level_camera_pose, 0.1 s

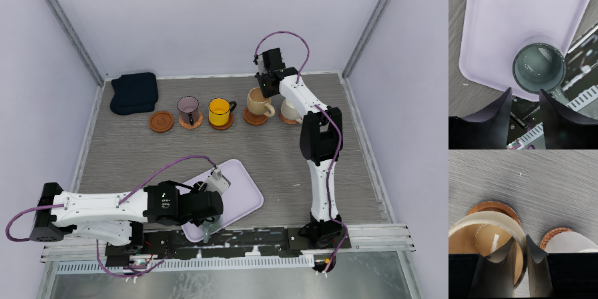R 151 839 729, -11 78 62, 94 -12 33, 10. L -89 807 247, 30 84 46, 71 13 -69, 34. Camera 954, -2 87 49, 100 2 0
R538710432489578562594488533010 L478702312530584546571513431034

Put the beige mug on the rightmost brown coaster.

R537708432487577563594488533000 L475704313523584549572520433035
